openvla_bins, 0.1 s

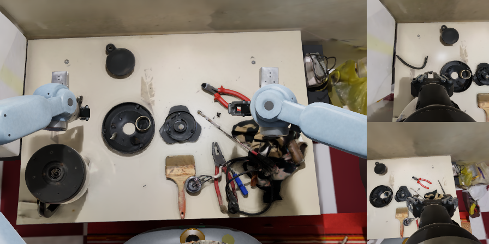R 188 -32 1225, 1 0 100, 100 2 -1, 103. L -299 -13 1331, -1 10 100, 100 -2 1, 21. Camera 1343, 0 -27 -96

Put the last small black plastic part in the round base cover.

128 128 128 128 128 128 255 138 126 128 128 129 128 0
